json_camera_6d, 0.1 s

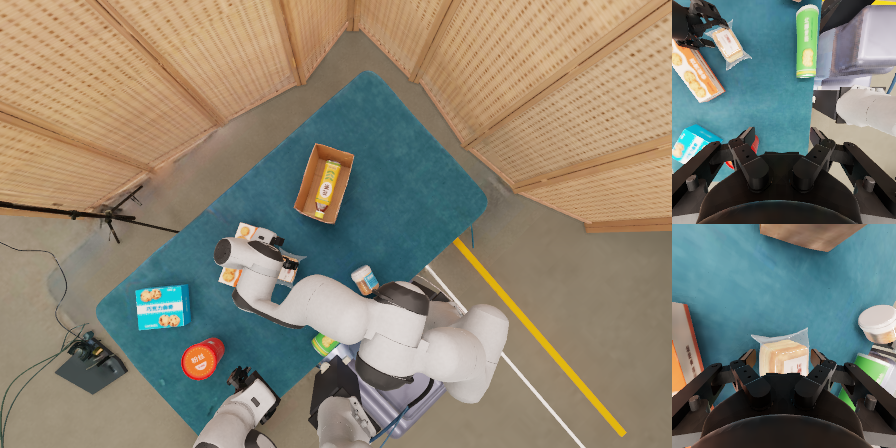R -177 129 1136, 37 18 91, 86 29 -41, 85. L -212 436 874, 3 7 100, 67 73 -7, 85. Camera 1191, 0 -5 -100
{"right": {"position": [-0.177, 0.129, 1.136], "rotation": [0.341, -0.939, 0.042, 0.864, 0.295, -0.408], "gripper": 0.085}, "left": {"position": [-0.212, 0.436, 0.874], "rotation": [0.737, -0.675, 0.024, 0.675, 0.735, -0.068], "gripper": 0.085}}

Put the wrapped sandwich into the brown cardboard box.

{"right": {"position": [-0.170, 0.132, 1.146], "rotation": [0.342, -0.939, 0.042, 0.864, 0.297, -0.408], "gripper": 0.085}, "left": {"position": [-0.212, 0.436, 0.874], "rotation": [0.738, -0.675, 0.024, 0.675, 0.735, -0.068], "gripper": 0.085}}
